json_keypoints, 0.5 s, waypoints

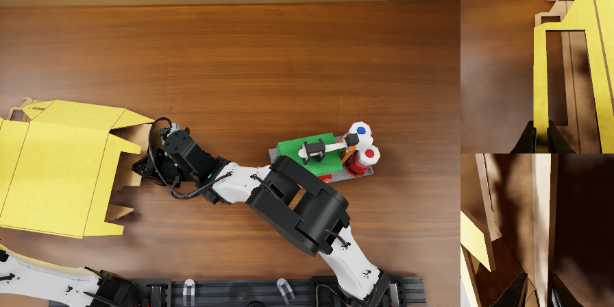R 280 234 39, 14 87 -48, -9 -47 -88, 17. L 284 601 82, 69 -10 -72, -15 -99 -1, 9. Camera 28 21 917, 31 0 -95, -1 -100 0
{"right": {"points": [263.0, 129.7, 96.1, 281.9, 242.2, 54.6, 278.7, 224.9, 22.5]}, "left": {"points": [201.5, 613.9, 168.3, 282.0, 586.8, 82.2, 286.6, 615.9, 82.4]}}

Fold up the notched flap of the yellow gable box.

{"right": {"points": [263.1, 130.8, 98.3, 281.3, 239.4, 49.5, 279.6, 230.0, 32.0]}, "left": {"points": [201.5, 613.9, 168.3, 282.7, 591.4, 82.3, 285.8, 611.2, 82.4]}}
